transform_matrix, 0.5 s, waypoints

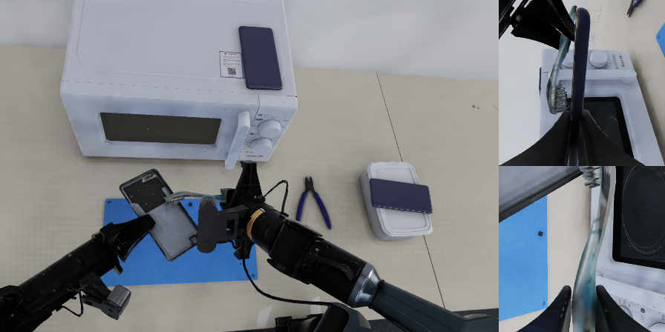R 238 -129 212, 59 24 -77, 80 -2 60, 16. L 192 10 215, 60 -79 -13, -7 12 -99, 6. Camera -5 -10 867, 41 -22 -88, -8 -98 21
right matrix: -0.132 0.796 0.591 0.238 0.970 -0.019 0.242 -0.129 0.204 0.605 -0.770 0.212; gripper: 0.016
left matrix: -0.798 -0.068 0.599 0.192 -0.603 0.117 -0.789 0.010 -0.017 -0.991 -0.135 0.215; gripper: 0.006

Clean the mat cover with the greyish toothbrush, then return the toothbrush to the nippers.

right matrix: -0.197 0.795 0.574 0.185 0.969 0.068 0.239 -0.168 0.151 0.603 -0.783 0.207; gripper: 0.000
left matrix: -0.798 -0.067 0.599 0.192 -0.602 0.118 -0.789 0.010 -0.018 -0.991 -0.135 0.215; gripper: 0.000
